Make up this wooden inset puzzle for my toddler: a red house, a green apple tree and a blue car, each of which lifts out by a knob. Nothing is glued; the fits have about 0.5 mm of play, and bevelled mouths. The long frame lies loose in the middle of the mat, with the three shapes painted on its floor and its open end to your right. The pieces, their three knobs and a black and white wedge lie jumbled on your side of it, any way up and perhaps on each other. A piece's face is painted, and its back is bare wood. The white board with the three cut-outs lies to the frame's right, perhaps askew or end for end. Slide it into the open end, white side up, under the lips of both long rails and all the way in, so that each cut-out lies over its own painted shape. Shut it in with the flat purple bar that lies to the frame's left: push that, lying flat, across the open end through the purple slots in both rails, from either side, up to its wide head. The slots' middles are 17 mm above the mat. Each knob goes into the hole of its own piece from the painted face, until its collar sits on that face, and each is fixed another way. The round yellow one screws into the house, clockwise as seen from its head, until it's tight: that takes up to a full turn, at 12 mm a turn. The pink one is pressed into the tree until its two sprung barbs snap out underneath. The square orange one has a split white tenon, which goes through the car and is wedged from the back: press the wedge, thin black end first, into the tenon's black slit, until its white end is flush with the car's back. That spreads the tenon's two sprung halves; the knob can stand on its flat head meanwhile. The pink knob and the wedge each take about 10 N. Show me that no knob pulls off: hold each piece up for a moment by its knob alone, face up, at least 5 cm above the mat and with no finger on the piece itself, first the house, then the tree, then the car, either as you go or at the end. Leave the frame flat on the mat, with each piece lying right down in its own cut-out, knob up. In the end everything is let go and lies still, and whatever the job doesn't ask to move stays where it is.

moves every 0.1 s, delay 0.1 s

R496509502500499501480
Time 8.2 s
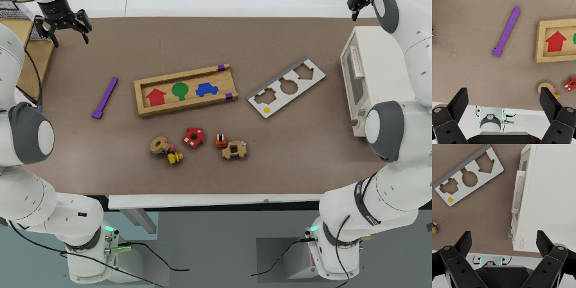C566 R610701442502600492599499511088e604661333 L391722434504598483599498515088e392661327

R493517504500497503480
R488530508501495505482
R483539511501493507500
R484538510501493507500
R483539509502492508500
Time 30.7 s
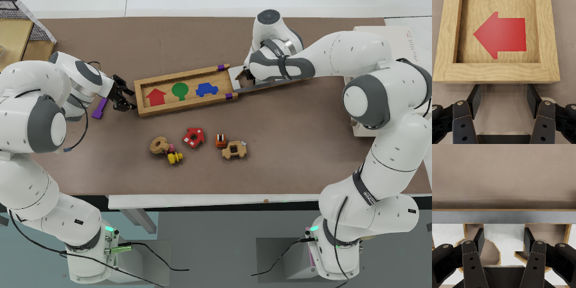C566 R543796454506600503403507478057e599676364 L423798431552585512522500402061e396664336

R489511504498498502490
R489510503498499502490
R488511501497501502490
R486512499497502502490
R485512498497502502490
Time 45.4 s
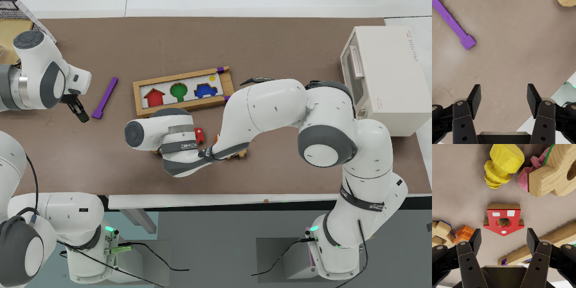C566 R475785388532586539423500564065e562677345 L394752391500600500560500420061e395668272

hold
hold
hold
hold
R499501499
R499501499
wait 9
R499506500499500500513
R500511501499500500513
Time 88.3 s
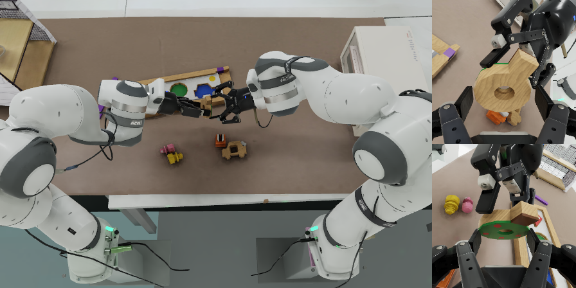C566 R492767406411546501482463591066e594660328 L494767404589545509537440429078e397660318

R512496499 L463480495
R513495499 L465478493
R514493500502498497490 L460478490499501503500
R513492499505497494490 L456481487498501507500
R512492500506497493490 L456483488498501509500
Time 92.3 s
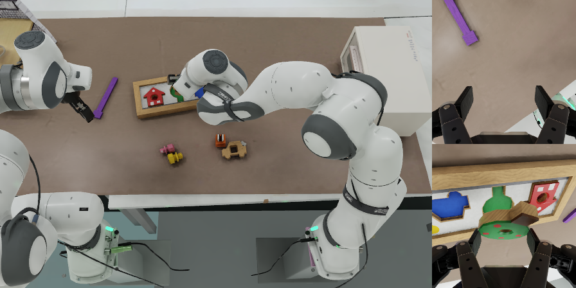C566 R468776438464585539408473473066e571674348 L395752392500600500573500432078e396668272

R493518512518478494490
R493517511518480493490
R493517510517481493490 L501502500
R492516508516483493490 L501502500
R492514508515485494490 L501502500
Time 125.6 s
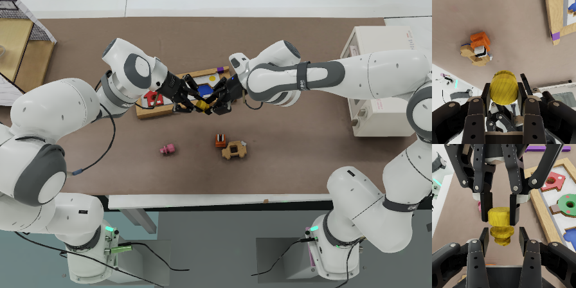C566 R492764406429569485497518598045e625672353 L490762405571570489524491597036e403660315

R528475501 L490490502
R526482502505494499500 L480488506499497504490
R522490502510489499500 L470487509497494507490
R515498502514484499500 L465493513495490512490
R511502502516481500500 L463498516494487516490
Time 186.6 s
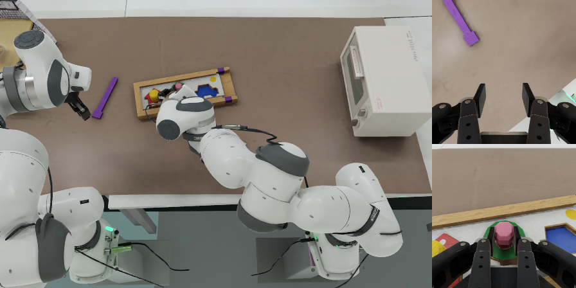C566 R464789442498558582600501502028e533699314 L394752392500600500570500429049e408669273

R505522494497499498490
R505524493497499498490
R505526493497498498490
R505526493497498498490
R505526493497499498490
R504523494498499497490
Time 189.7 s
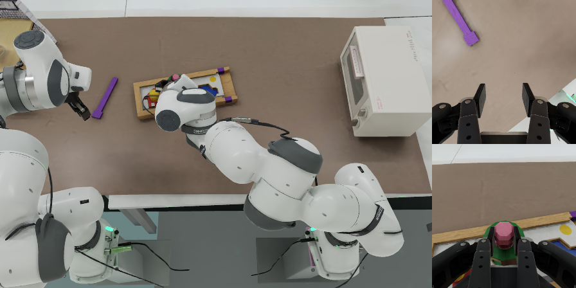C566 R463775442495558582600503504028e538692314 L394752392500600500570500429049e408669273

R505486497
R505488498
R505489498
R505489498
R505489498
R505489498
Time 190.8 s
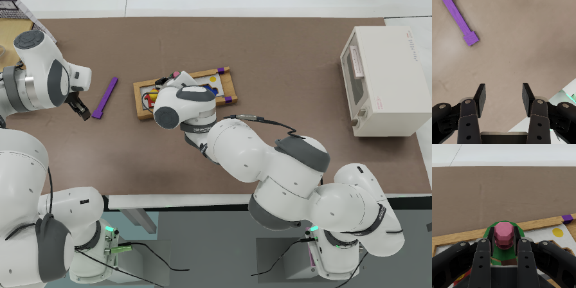C566 R464770442497558581600501503028e540688313 L394752392500600500570500429049e408669273

hold
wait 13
R500507501
R500513501
R500522500
R500526500
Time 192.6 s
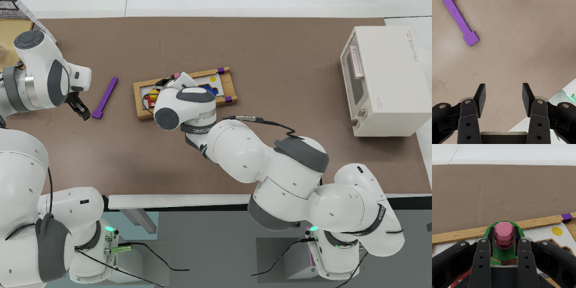C566 R465773441497558581600500503028e539690313 L394752392500600500570500429049e408669273

R500523501
R500521502
R500517502
R500513502500501503490
R500511501499501503490
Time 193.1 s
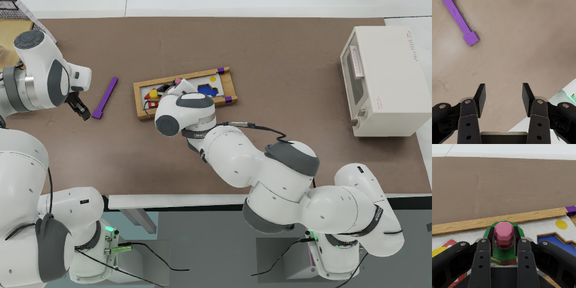C566 R465781441498557582600499503028e537694312 L394752392500600500570500429049e408669273

R499511501499501503490
R499511501499500503490
R498509502499500503490
R499509502500500503490
R499509502500501504490
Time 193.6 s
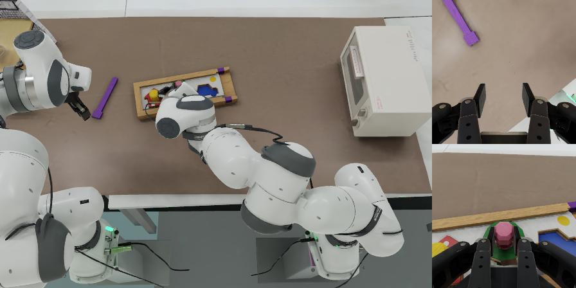C566 R465784441498558582600498503028e535695312 L394752392500600500570500429049e408669273

R499507502499501504490
R499505502499501503490
R499503502499500503490
R498501502499500503490
R498501502499500503490
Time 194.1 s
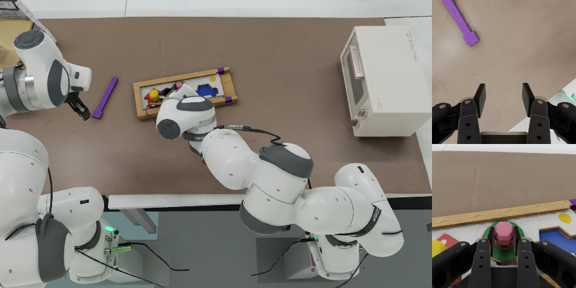C566 R465785441498557582600499503028e535696313 L394752392500600500570500429049e408669273

R498501502499500503490
R499501501
hold
hold
hold
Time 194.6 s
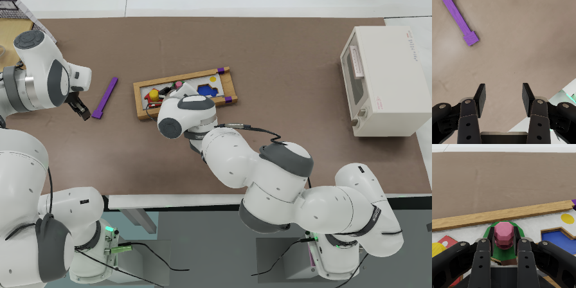C566 R465785442497558582600501504028e535696313 L394752392500600500570500429049e408669273

R499502500
R498502502
R498503502
R498503502
R498503502
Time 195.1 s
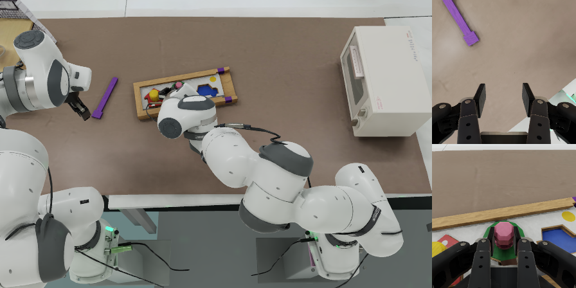C566 R465786441497558581600502503028e535696313 L394752392500600500570500429049e408669273

R497503502
R498506502
R498509502
R499511501
R500514499
R500514499
R500514499
R500514499
R500514499
R500514499
R500514499
R500514499
R500514499
R500514499
R500511499
R500508499
R500504500
R500500500
R500496500
R500493500
R500495500
R500496499
R500496499
R500496499
R500496499
R500496499
R500496499
R500496499
R500497499
R501497499
R501498500
R502499500
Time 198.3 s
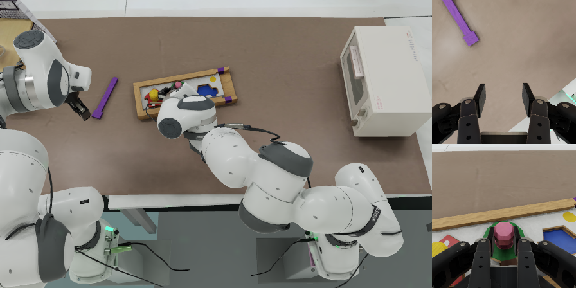C566 R464786441496558581600502504028e535697313 L394752392500600500570500429049e408669273

R502500500
R502501500
R502501500
R502501500
R502501500
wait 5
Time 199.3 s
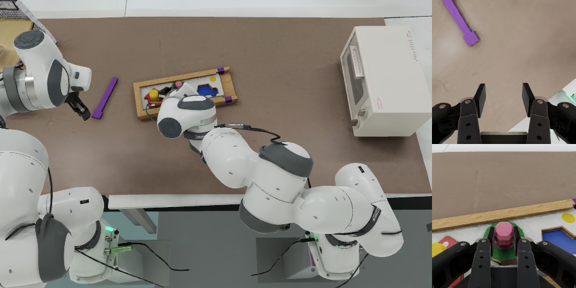C566 R465786442497558581600501503028e535697313 L394752392500600500570500429049e408669273

R499502502
R497503504501501500490
R497504504
R496505504
R496508504
R496510503
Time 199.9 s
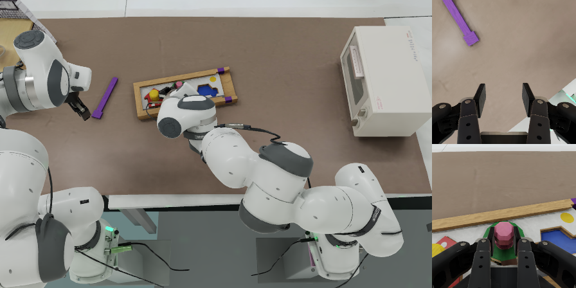C566 R465786442497558581600501502028e534697313 L394752392500600500570500429049e408669273

R497512503
R498513502500500501490
R498512502
R498512502
R498512502
R498512502
R498512502
R498512502
R498512502
R498512502
R498512502
R498511502500498501490
R498511501500496501490
R499512501500494501490
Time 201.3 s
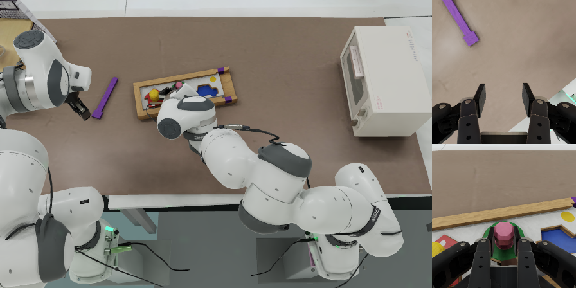C566 R465787442497558581600501503028e534697313 L394752392500600500570500429049e408669273

R499512501500492501490
R500513500500493500490
R501513499500494499490
R502510498500497499490
R501505498500500499490
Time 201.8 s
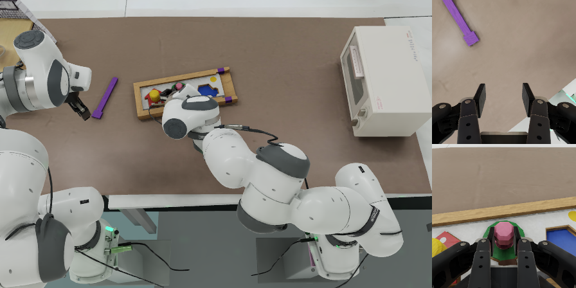C566 R465789442492558581600503507028e533699313 L394752392500600500570500429049e408669273

R501505498500503499490
R501505498500506499490
R501505498500508499490
R501505499500509499490
R501505499500509500490
R501505500500509500490
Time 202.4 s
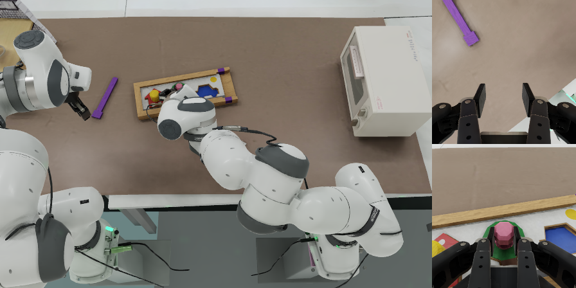C566 R465789442498558581600501502028e533699313 L394752392500600500570500429049e408669273

R501505500500507500490
R500505500500505500490
R500504500500500500490
R500503500501495500490
R500503500501495500490
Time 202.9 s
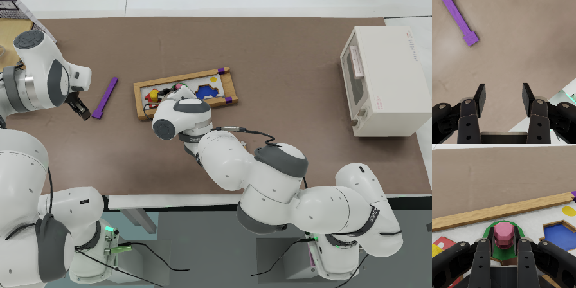C566 R465789442502558581600501497028e533699313 L394752392500600500570500429049e408669273

R500503500501495500490
R500503500501496500490
R501503499501497499490
R501503499501497499490
R501503499501497499490
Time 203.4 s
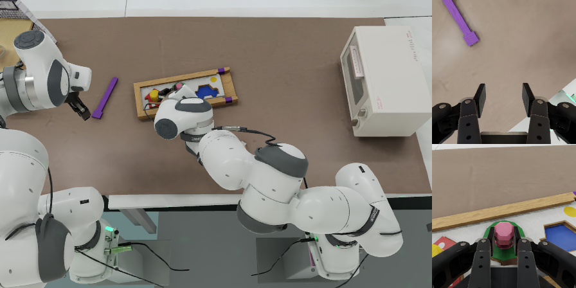C566 R465789442500559581600502498028e533699313 L394752392500600500570500429049e408669273

R500503499501497499490
R501503499501497499490
R501503499501497499540
R501503499501497499540
R501503499501497499540
R499502500501497499540
R498498500501498500533
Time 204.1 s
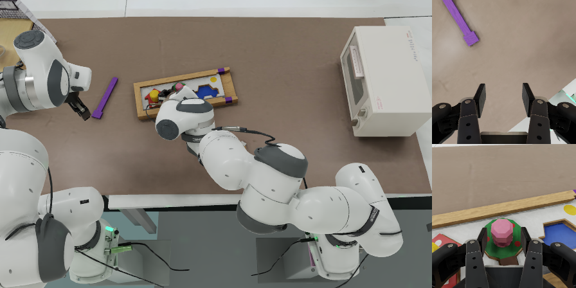C566 R466791441500559581600501500061e533699313 L394752392500600500570500429049e408669273

R498496501501499500522
R498495501501500501509
R499495501
R499495501
R499496501
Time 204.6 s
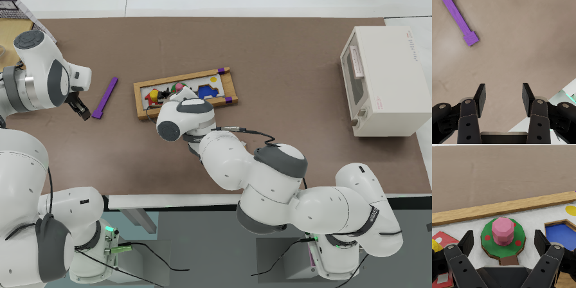C566 R465791442499558581600501501083e533700313 L394752392500600500570500429049e408669273

R499497500
R499498500
R499498499
hold
hold
hold
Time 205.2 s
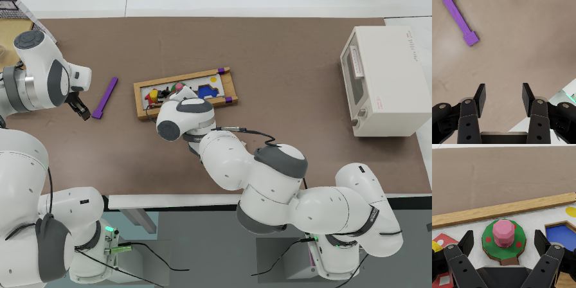C566 R465790442498558582600502501083e533699312 L394752392500600500570500429049e408669273

R501496494
R501491488
R503484475499499499500
R508478463497498497500
R520484459493494493500
R530492460489490489500
R539500464486486486500
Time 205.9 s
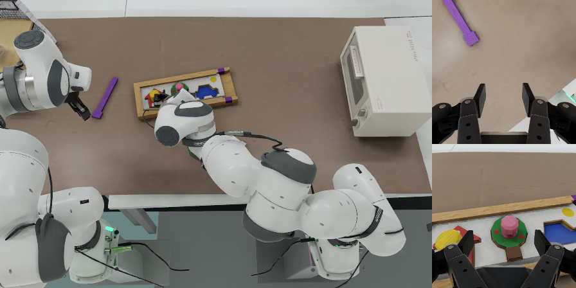C566 R464783432495558581600498507083e539692309 L394752392500600500570500429049e408669273

R542503467484483485500
R541504467483481486500
R538504465483479487500
R536504463483477488500
R534505462484476488500
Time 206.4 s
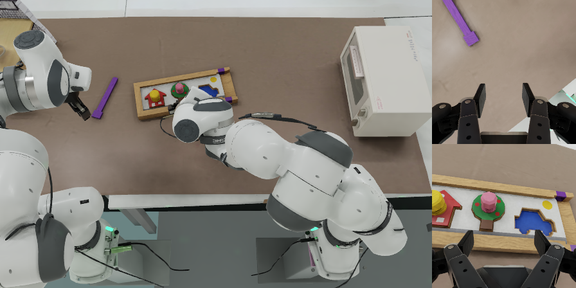C566 R478783424492571570594482529083e553677313 L394752392500600500570500429049e408669273

R534504463484476489500
R534504464485475490500
R533503465486475492500
R533502465486474493500
R533501465486474494500
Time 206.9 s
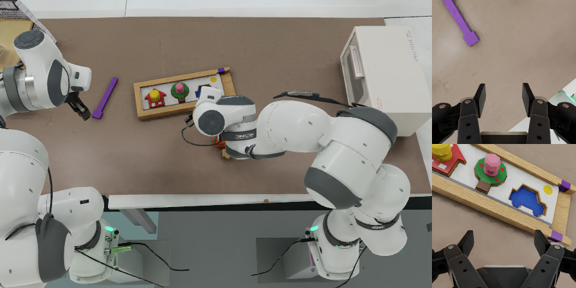C566 R489784413485582556578475558083e572666322 L394752392500600500570500429049e408669273

R534500465487473495500
R534500465488473496500
R534500464488473496500
R534499464489472497500
R535499465489472498500
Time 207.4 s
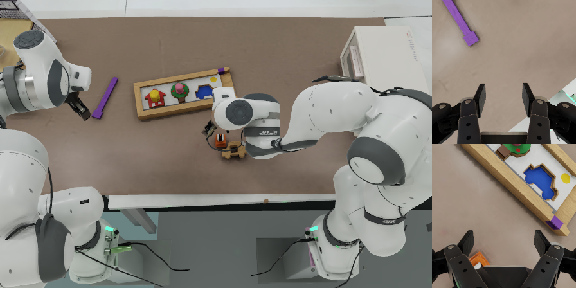C566 R499784405477588541556478580083e592661330 L394752392500600500570500429049e408669273

R536499465490472498500
R537499465490472499500e586513522
R535499465490473500500e586518520
R534499466491474501500
R531499467491476502500
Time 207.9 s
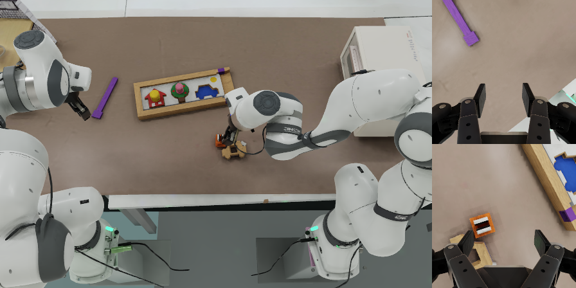C566 R510784395470592524526483595083e615663338 L394752392500600500570500429049e408669273

R529498468492478503500
R521498475494484503500
R519498478495486503500
R518499481496487502500
R517501484496488501500
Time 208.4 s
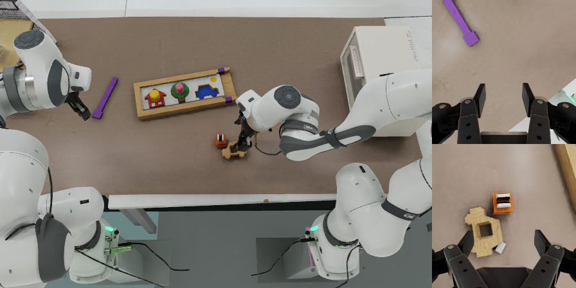C566 R518784388464593511503490599083e636671342 L394752392500600500570500429049e408669273

R516501485496490501500
R515500486496491502500
R515500486497491502500
R515500486497491502500
R513501488497493502500
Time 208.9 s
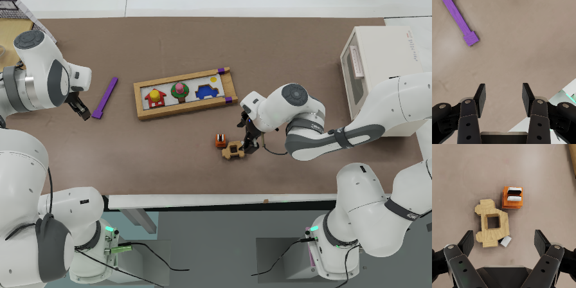C566 R521784385462592506494491599083e643675343 L394752392500600500570500429049e408669273

R513501488497493502500
R514501488497492501500
R513501489497494501500e527521500
R511500491497495501500e524518500
R508500492498497501500
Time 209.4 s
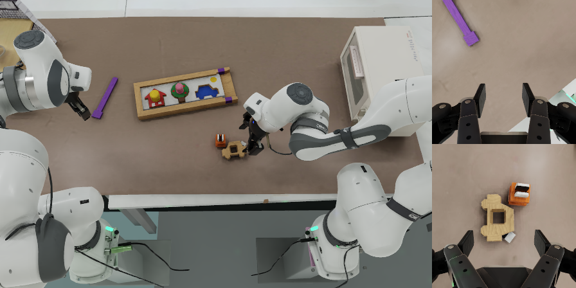C566 R523784384461592503488492599083e648678343 L394752392500600500570500429049e408669273

R507500492498497501500
R507502493498497500500
R508502494498498500500
R507501495
R505500496
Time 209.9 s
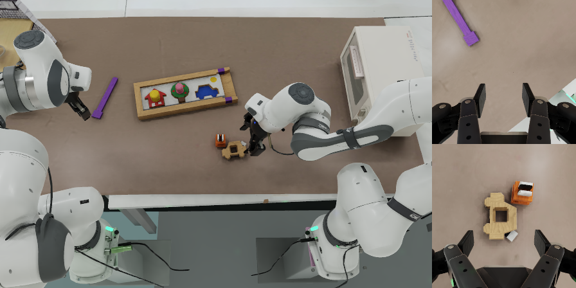C566 R524784383461592501487493599083e650680344 L394752392500600500570500429049e408669273

R502500497
R500500498
hold
hold
hold
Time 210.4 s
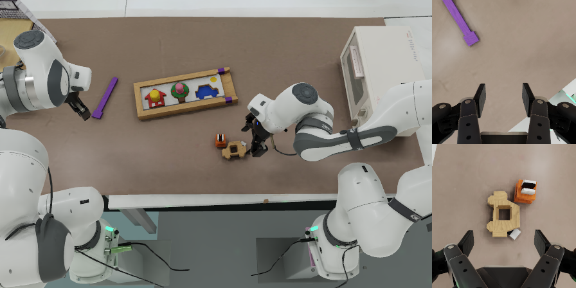C566 R525784382460592500486494599083e652682343 L394752392500600500570500429049e408669273

hold
R498506501
R497511501
R494518501
R491522501
R491519503
R492519505503500498500
R493517508504500498500
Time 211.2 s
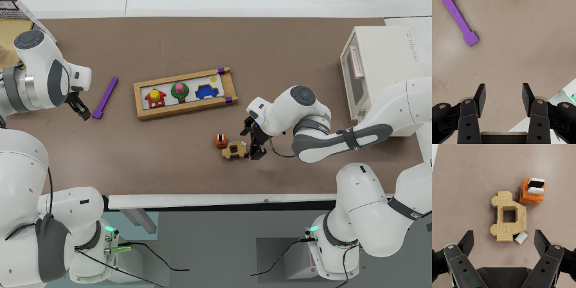C566 R524789380459591496486498599083e650681346 L394752392500600500570500429049e408669273

R494515510504500498500
R494513511505501499500
R493511512505501499500
R493511512505501499500e475489509
R494509512505501498500e478490508
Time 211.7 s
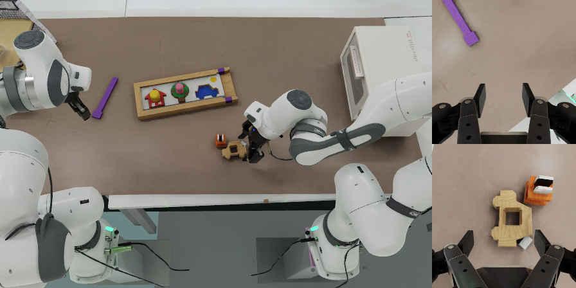C566 R523793379459591496485498599083e645679349 L394752392500600500570500429049e408669273

R493507512504502498500
R492506512504502499500
R493504513505502499500
R495503513505502499500
R496501513505503499500
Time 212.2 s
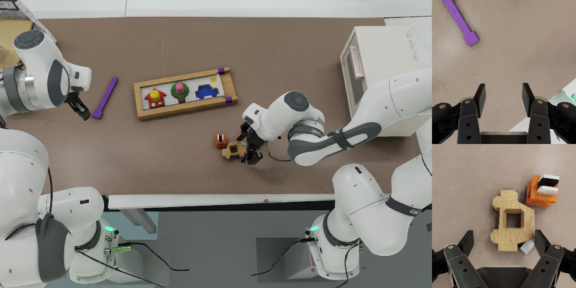C566 R522796379460591495484498599083e642679352 L394752392500600500570500429049e408669273

R496500512505503499500
R496500512505503499500
R496500512504502499500
R497501510504502498500
R498501507503501498500
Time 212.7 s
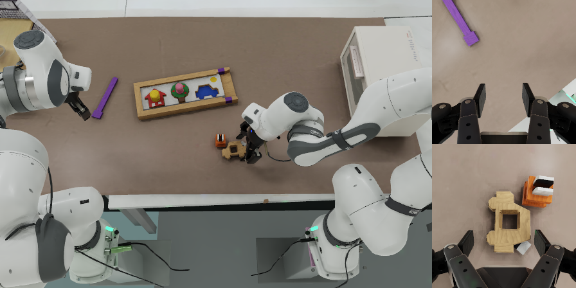C566 R521796380460591498485496599083e640678352 L394752392500600500570500429049e408669273

R499501504
R501501502
hold
hold
R500498499
